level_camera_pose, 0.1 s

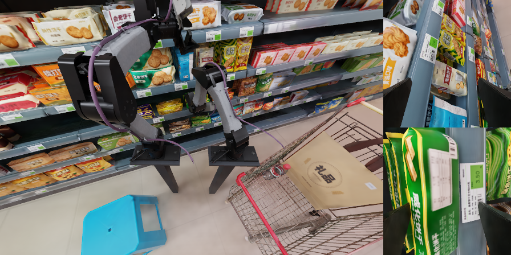R 50 658 715, 42 53 74, 13 77 -62, 87. L 6 169 601, 90 6 42, 31 58 -75, 87. Camera 441, -1 79 61, 100 1 0
R513665429542553574513577438087 L501542400590506542531558425087

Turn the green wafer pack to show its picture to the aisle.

R512664425541553574516576436087
